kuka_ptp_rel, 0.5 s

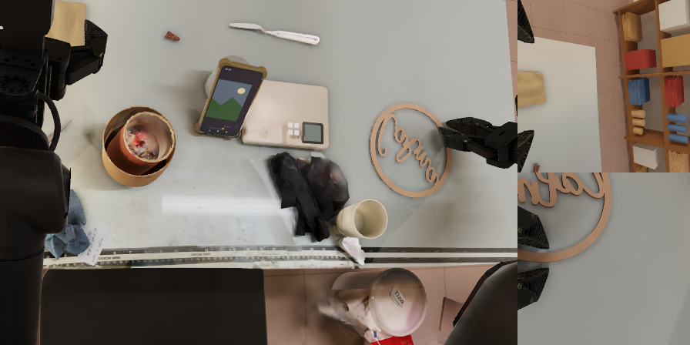R joints -4 -39 -7 -56 5 13 54, 385 -537 14, 44 25 -86, 50 -87 0, 25. L joints 11 10 2 -125 6 55 -5, 486 240 169, 80 -9 -59, -13 -99 -2, 95. Camera 150 200 866, 15 -34 -93, -5 -94 33

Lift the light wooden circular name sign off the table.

R: PTP_REL {A1 0.21, A2 0.05, A3 0.01, A4 -0.47, A5 0.15, A6 0.28, A7 -0.25}
R: GRIP(0.0)
